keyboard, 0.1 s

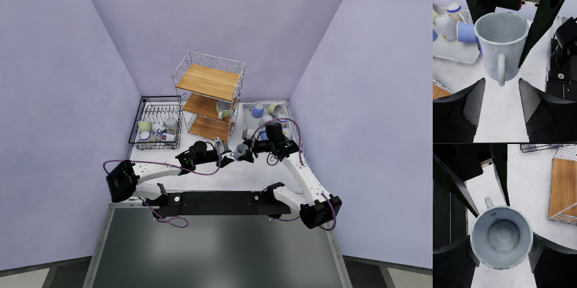R 115 718 365, -89 44 13, 14 -1 99, 63. L 69 733 354, 95 17 25, 25 6 -97, 49. Camera 956, -1 87 50, 100 1 0

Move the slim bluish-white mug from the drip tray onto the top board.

R> x41 L> x4
